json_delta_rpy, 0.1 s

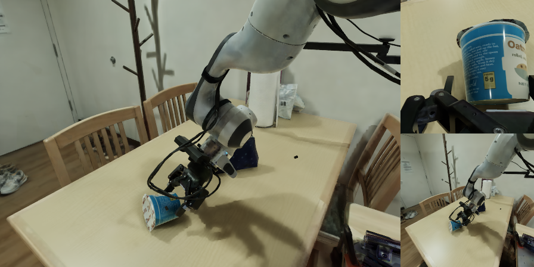R 577 6 48, 36 68 -64, 88 -48 -2, 87. Camera 229 396 538, 47 -76 -46, -85 -52 -2

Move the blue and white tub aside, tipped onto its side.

{"arm": {"position": {"x": 0.8, "y": 1.8, "z": -1.6}, "grip": 0.99}}
